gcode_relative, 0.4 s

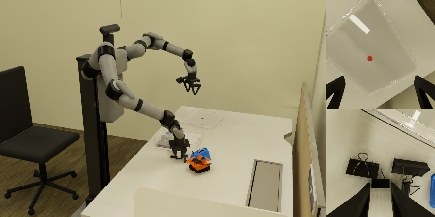R 467 -167 15, -5 11 -99, 89 45 0, 26. L 362 413 196, 0 0 -100, -71 70 0, 89. Camera 943 -1638 850, -34 88 -34, 93 36 0

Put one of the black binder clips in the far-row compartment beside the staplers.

T1 G91 G1 X0.2 Y1.4 Z10.0 A0.1 B-0.1 C0.0 S15.4
